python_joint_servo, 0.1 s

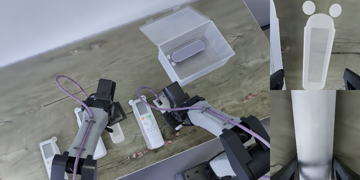R joints 10 87 34 -27 -1 -6, 238 -186 14, 15 4 -99, 27 -96 0, 47. L joints -30 109 71 -48 1 -36, 306 48 53, 5 -6 -100, 10 -99 6, 75. Camera 72 38 1047, 29 -12 -95, -37 -93 0
right.servo_j([0.167, 1.527, 0.596, -0.477, -0.015, -0.102])
right.gripper.move(0.047)
left.servo_j([-0.527, 1.910, 1.245, -0.830, 0.022, -0.624])
left.gripper.move(0.075)

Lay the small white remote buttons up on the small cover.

right.gripper.move(0.041)
left.servo_j([-0.490, 1.768, 1.111, -0.682, 0.121, -0.735])
